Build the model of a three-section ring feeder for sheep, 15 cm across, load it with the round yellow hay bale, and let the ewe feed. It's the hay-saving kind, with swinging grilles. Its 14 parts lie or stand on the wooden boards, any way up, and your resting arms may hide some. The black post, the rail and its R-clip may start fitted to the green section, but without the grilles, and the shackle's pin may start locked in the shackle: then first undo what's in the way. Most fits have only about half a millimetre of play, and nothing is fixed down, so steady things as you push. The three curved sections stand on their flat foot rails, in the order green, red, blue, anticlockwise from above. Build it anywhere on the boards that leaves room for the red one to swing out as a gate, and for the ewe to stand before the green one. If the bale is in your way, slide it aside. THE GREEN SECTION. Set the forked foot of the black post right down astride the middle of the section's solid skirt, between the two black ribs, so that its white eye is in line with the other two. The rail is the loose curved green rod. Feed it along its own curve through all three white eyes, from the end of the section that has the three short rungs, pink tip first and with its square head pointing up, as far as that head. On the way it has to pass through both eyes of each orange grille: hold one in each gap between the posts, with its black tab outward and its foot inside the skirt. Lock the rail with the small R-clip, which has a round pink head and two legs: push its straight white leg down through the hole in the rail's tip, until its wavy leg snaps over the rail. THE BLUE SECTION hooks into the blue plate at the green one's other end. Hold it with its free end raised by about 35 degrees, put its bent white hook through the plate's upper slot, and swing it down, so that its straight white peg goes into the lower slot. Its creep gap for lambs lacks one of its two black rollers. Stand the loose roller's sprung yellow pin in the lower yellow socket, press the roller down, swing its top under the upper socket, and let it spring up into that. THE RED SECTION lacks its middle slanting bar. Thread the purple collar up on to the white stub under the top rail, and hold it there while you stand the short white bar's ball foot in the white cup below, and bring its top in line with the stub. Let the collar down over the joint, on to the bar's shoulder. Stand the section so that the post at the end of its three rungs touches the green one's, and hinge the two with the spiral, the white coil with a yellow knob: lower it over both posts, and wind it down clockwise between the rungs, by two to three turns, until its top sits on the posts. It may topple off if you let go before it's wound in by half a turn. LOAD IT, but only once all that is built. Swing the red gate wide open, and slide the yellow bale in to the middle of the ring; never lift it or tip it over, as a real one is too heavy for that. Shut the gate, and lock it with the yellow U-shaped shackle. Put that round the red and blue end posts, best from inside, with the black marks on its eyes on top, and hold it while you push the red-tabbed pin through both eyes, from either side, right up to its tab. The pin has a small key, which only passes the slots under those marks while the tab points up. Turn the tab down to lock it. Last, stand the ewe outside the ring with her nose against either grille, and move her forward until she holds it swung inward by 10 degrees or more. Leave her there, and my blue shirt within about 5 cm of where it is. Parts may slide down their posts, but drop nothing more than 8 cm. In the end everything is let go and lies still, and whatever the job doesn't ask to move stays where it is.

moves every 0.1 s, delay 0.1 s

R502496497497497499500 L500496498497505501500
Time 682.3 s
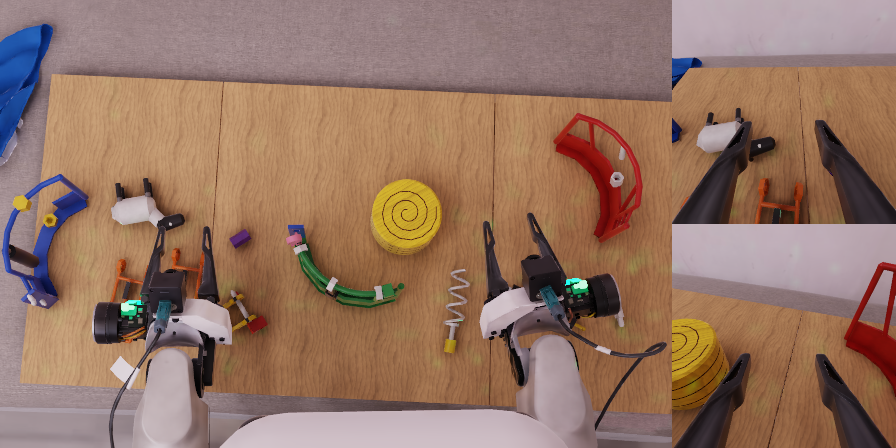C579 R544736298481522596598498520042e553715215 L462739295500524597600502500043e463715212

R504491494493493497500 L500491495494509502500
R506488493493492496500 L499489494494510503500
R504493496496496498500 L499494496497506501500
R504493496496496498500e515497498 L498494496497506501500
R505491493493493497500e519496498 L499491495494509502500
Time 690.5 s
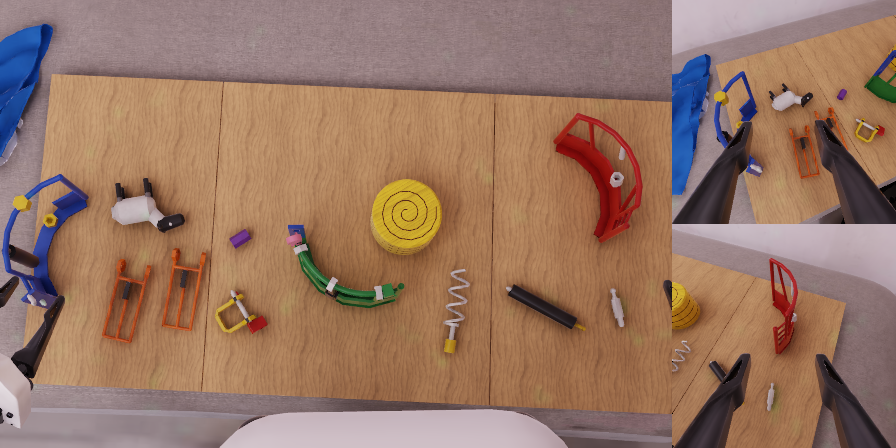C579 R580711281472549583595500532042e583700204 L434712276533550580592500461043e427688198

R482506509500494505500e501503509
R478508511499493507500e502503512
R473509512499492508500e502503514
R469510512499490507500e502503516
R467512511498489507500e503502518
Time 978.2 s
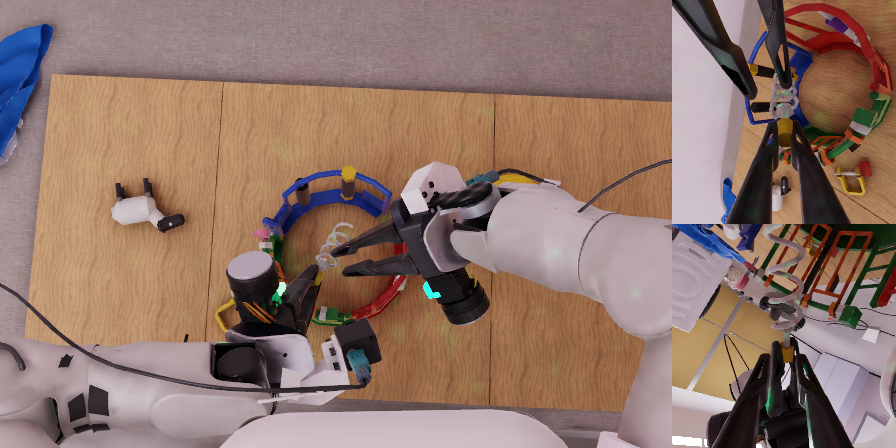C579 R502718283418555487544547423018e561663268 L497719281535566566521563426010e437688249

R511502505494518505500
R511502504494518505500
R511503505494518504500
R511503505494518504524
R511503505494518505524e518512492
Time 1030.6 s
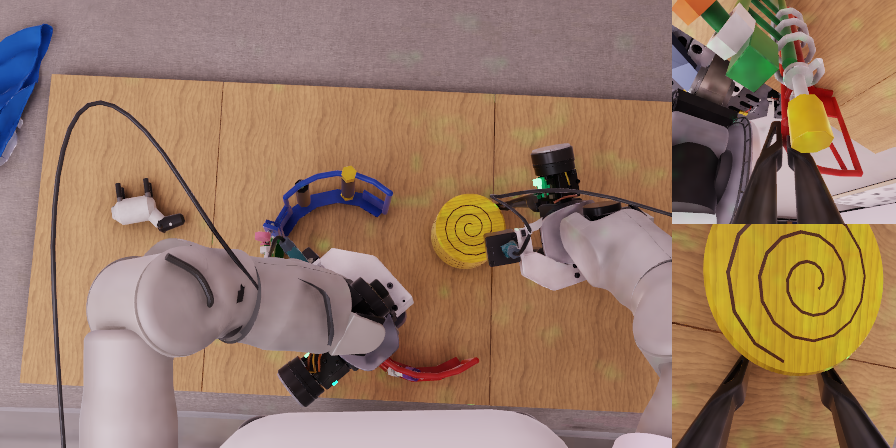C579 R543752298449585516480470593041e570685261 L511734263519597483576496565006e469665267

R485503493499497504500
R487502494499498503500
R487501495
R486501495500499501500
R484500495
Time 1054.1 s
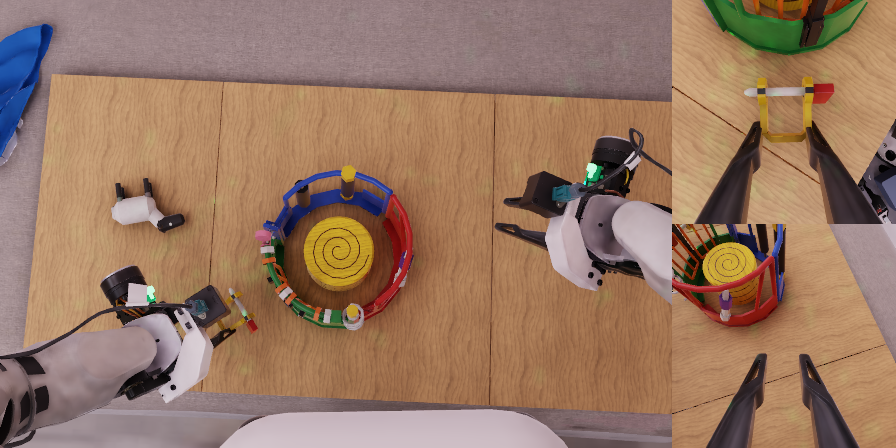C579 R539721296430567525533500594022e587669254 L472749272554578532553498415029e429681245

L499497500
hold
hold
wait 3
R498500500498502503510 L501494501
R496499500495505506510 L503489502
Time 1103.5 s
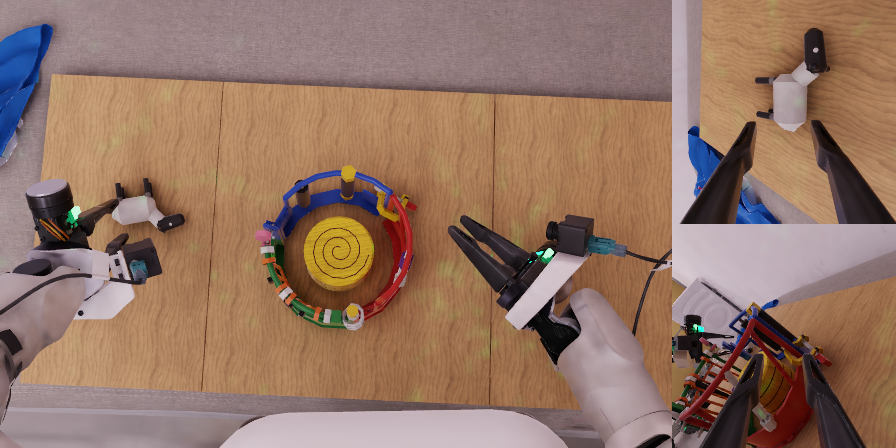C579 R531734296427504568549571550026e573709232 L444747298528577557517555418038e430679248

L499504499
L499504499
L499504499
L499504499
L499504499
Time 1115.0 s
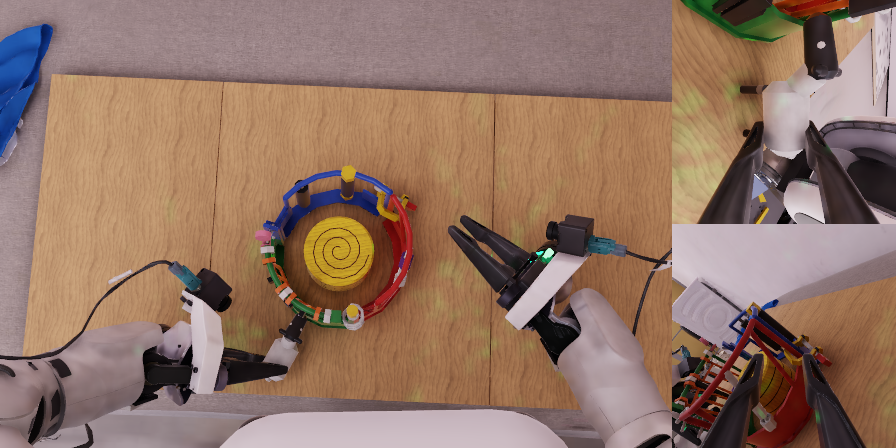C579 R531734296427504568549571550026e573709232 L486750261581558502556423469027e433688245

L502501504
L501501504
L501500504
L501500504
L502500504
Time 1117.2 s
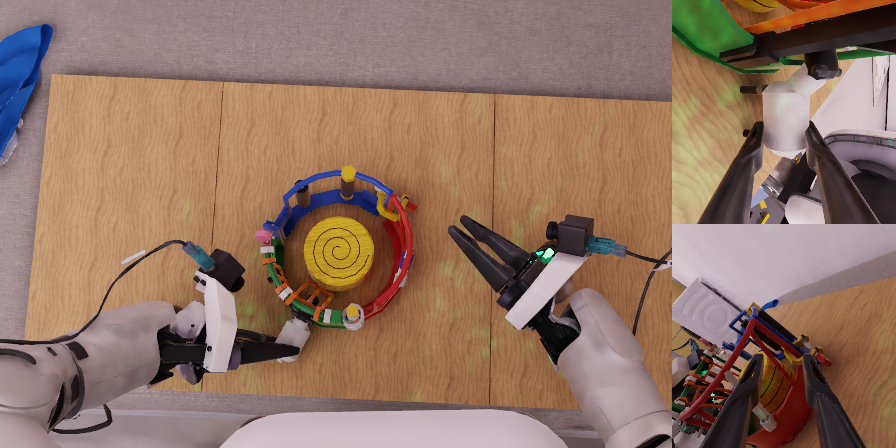C579 R531734296427504568549571550026e573709232 L489751266581558501556423469028e436689248

L500500501500500500508
hold
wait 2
L495497500
L490493500
L489492500
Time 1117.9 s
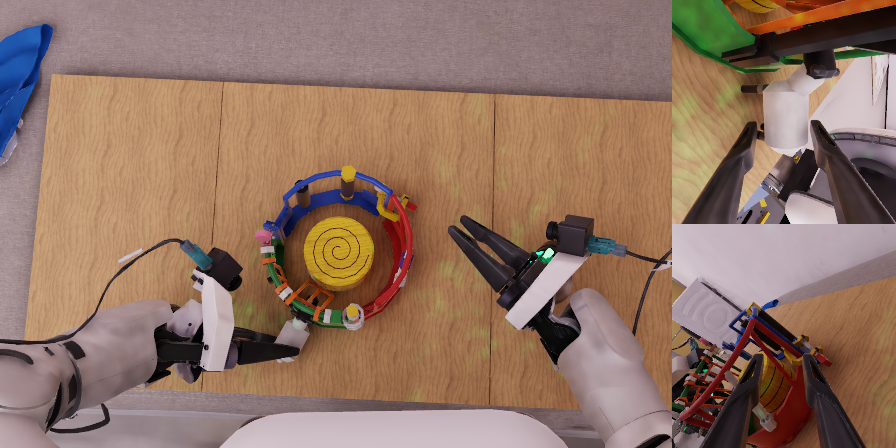C579 R531734296427504568549571550026e573709232 L487749266581558501556423469037e435688248

L489492499
L488492499
L487492499
L488493499
L493496499
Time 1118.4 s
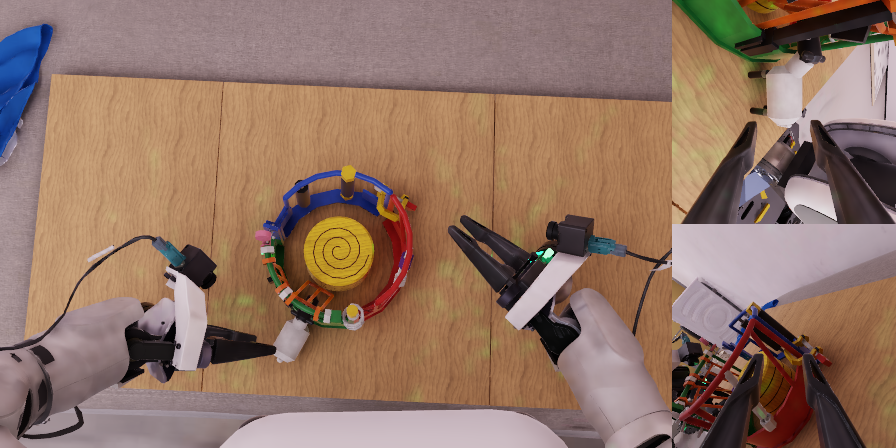C579 R531734296427504568549571550026e573709232 L482745266581558501556423469037e431685246

L498499499
hold
hold
hold
hold
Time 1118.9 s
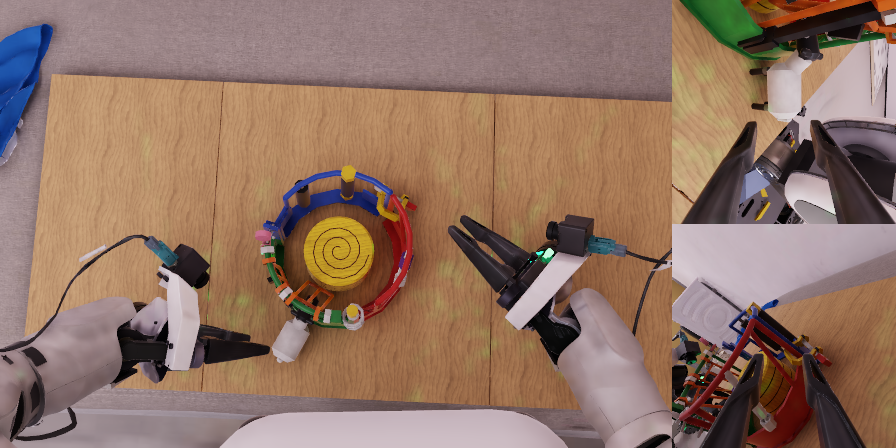C579 R531734296427504568549571550026e573709232 L481745266581558501556423469037e430684245

hold
hold
hold
hold
hold
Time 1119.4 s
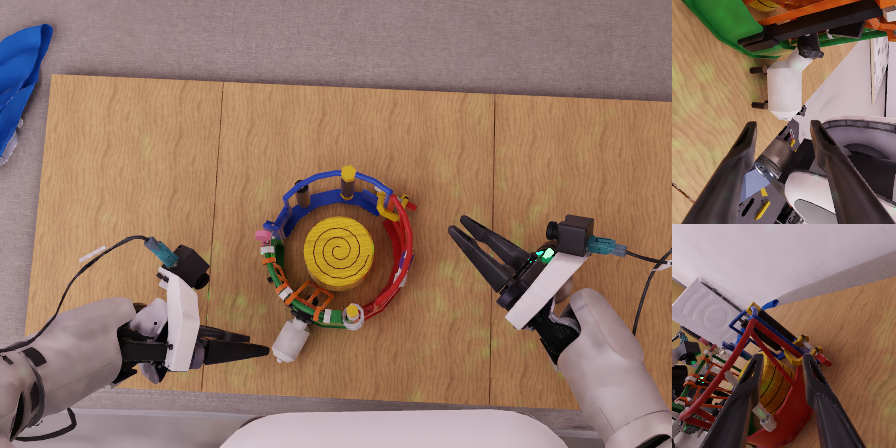C579 R531734296427504568549571550026e573709232 L481745266581558501556423469037e430684245

hold
hold
hold
hold
hold
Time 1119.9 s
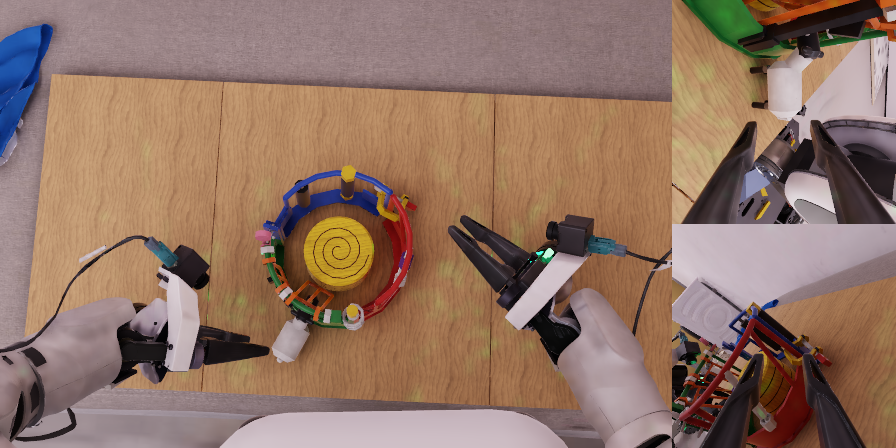C579 R531734296427504568549571550026e573709232 L481745266581558501556423469037e430684245

done
